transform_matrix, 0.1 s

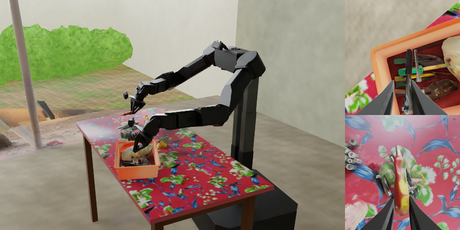R 551 -232 105, 40 -10 -91, 8 -99 15, 21. L 675 335 125, 57 -15 -81, -48 -86 -18, 25. Camera 993 1686 795, -32 -88 -34, -94 34 0
right matrix: 0.912 0.085 0.402 0.551 0.136 -0.986 -0.101 -0.232 0.388 0.147 -0.910 0.105; gripper: 0.021
left matrix: 0.667 -0.484 0.566 0.675 -0.494 -0.856 -0.151 0.335 0.558 -0.179 -0.810 0.125; gripper: 0.025

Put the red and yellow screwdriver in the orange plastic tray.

right matrix: 0.843 0.308 0.440 0.538 0.352 -0.936 -0.018 -0.203 0.406 0.170 -0.898 0.123; gripper: 0.000
left matrix: 0.594 -0.543 0.594 0.661 -0.555 -0.811 -0.186 0.316 0.583 -0.219 -0.783 0.131
